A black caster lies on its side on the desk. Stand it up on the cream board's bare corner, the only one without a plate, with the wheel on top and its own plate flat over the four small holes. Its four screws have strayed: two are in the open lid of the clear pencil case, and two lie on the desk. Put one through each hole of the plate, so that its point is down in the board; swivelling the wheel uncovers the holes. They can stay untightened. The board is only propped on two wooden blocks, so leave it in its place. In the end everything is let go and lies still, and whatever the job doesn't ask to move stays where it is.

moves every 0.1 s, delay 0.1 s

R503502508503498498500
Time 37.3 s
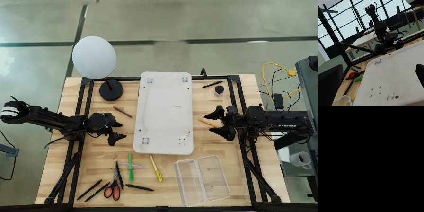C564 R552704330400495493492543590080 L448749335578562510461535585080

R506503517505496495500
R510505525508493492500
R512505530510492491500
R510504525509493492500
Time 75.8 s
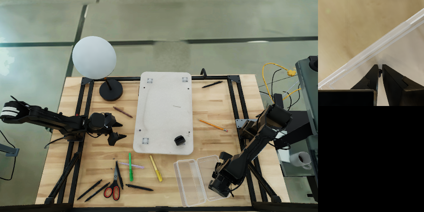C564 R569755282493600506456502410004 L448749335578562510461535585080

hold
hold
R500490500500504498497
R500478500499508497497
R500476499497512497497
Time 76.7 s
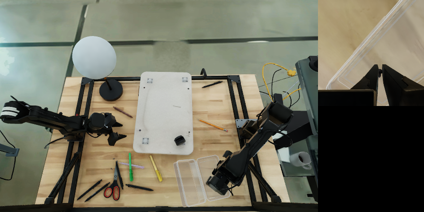C564 R569745282501600503437503423004 L448749335578562510461535585080

R499495499499503500497
R499499499
R499499499
hold
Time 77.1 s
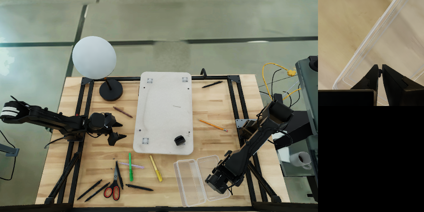C564 R569743282503600502432503426004 L448749335578562510461535585080

R499498499
R499499499
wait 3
R499498501499504499497
R497497502497507498497
R496496504496513496496
R495496505495517495496
R494495506494520495496
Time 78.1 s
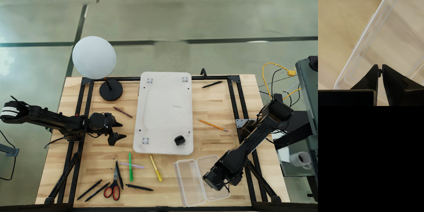C564 R568742283506600497424503435004 L448749335578562510461535585080

R494495506493520496496
R495495506493519497496
R495495506494519497496
R494495506493519497496
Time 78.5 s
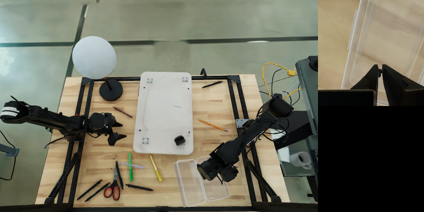C564 R565740286508599486409502459004 L448749335578562510461535585080

R494495505493519497496
R494496505493519498496
R495495506493519498496
R494495506492519499496
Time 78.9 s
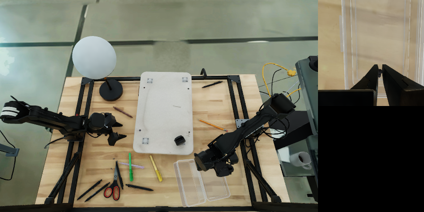C564 R562738288506597475401502484004 L448749335578562510461535585080

R494495506492520500496
R493496506492520500496
R493495505493519500496
R493495506493519501496
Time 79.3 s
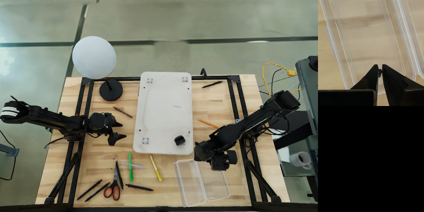C564 R560736290498594465401502512004 L448749335578562510461535585080

R494495506493519502496
R494495506493519502496
R493494505493519502496
R493495506493519503496
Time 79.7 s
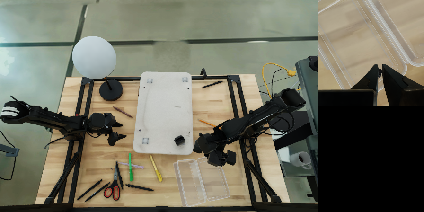C564 R557734292484590458407501538004 L448749335578562510461535585080

R493495506493519504496
R493495506494519504496
R493495507494520504496
R493495507494520505496
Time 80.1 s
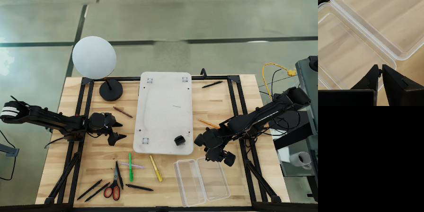C564 R554731294468585457421501561004 L448749335578562510461535585080

R493495507494519505496
R493495507495519505496
R493495507496519506496
R492495507496520506496
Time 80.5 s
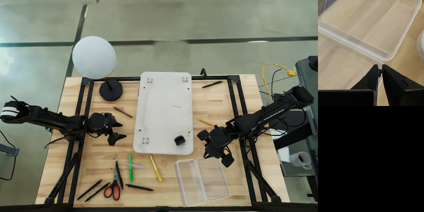C564 R551729297451578462440501580004 L448749335578562510461535585080

R492495508496519506496
R493496508497519507496
R493496508497520507496
R492495508498520507496
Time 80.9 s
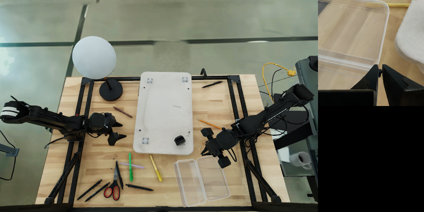C564 R548727300435571474463500593004 L448749335578562510461535585080

R492495508498520507496
R492495508499519507496
R493496508499519507496
R493496508500519507496
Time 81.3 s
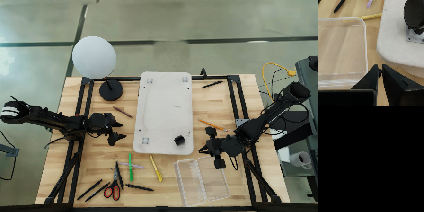C564 R544725303423564492489499599004 L448749335578562510461535585080

R492495509500520508496
R491496509501520508496
R491496509501519508496
R491496509502519507496
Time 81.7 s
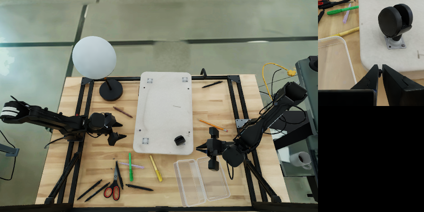C564 R541723306417554515516498599004 L448749335578562510461535585080

R491497510502519507496
R490500509502513505496
R491504506501507502496
R492505505501503501496
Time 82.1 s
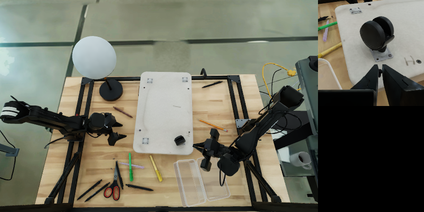C564 R537722309418546533537498593004 L448749335578562510461535585080

R494504503
R495503503500502501496
R496503503
R496503503500502500496
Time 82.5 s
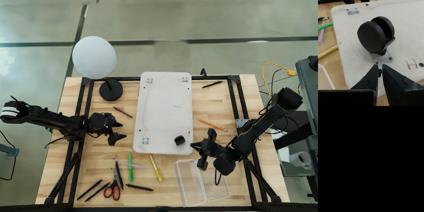C564 R535724310418545536539498592004 L448749335578562510461535585080

R496503503
R496502502500501500496
R497501501
hold
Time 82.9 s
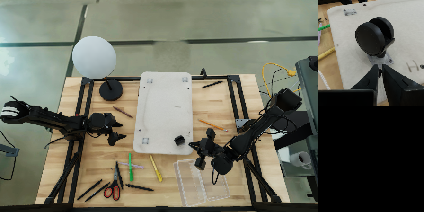C564 R533724311419545537541498591004 L448749335578562510461535585080

hold
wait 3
R496502502
R493504503
R490503504
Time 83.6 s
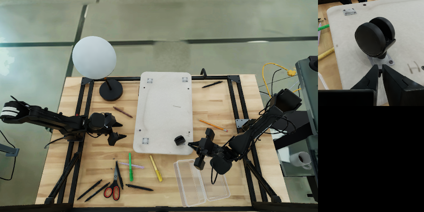C564 R532725312419545537541498591004 L448749335578562510461535585080

R491504504
R491503503
R492503502
R494503502
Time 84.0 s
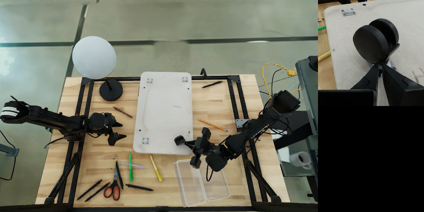C564 R529727313419545537541498591004 L448749335578562510461535585080

R496501501
R499502501
R501504500
R501504500
